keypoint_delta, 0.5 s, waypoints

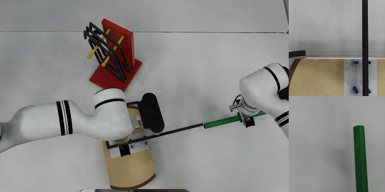R 318 801 224, 21 98 5, 24 0 -97, 18. L -55 774 133, 0 100 -1, 24 -1 -97, 8. Camera 864, 1 94 34, 100 -1 0

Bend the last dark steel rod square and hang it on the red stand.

R500501500502500483494500518 L500517498499500512504499495
